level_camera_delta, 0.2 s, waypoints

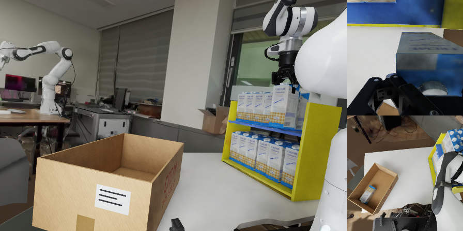R 488 -106 822, 7 100 2, 35 -1 -94, 67. Camera 359, 1 7 100, 99 -12 0

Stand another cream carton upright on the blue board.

R540504521500500500462
